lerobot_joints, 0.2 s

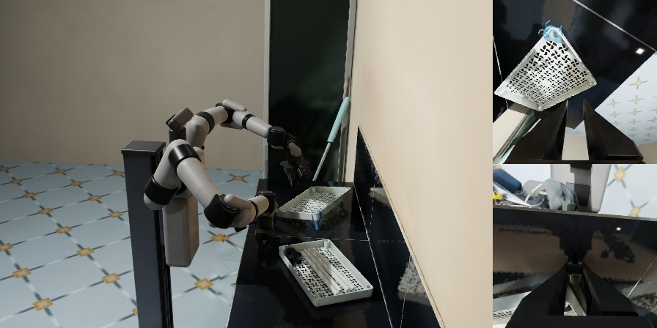R joints -60 38 -78 -120 -37 -21 -78, 333 14 20, 0 -1 -100, -11 99 -1, 21. L joints -69 76 -60 -129 -4 70 -80, 424 295 173, 3 13 -99, -89 -44 -8, 25. Torso joints 577. Base. Camera 497 -1553 925, -14 93 -34, 99 15 0
{"right_j1.pos": -60.0, "right_j2.pos": 37.9, "right_j3.pos": -78.4, "right_j4.pos": -119.8, "right_j5.pos": -37.4, "right_j6.pos": -20.6, "right_j7.pos": -77.8, "right_grip.pos": 24, "left_j1.pos": -68.8, "left_j2.pos": 75.8, "left_j3.pos": -60.5, "left_j4.pos": -128.9, "left_j5.pos": -3.8, "left_j6.pos": 70.0, "left_j7.pos": -79.8, "left_grip.pos": 28, "t1.pos": 577.3, "forward.pos": 0.0, "left.pos": 0.0, "turn_left.pos": 0.0}

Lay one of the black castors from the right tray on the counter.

{"right_j1.pos": -60.0, "right_j2.pos": 37.8, "right_j3.pos": -78.4, "right_j4.pos": -119.7, "right_j5.pos": -37.5, "right_j6.pos": -20.5, "right_j7.pos": -77.6, "right_grip.pos": 17, "left_j1.pos": -68.8, "left_j2.pos": 75.8, "left_j3.pos": -60.5, "left_j4.pos": -128.9, "left_j5.pos": -3.8, "left_j6.pos": 70.0, "left_j7.pos": -79.8, "left_grip.pos": 28, "t1.pos": 577.3, "forward.pos": 0.0, "left.pos": 0.0, "turn_left.pos": 0.0}
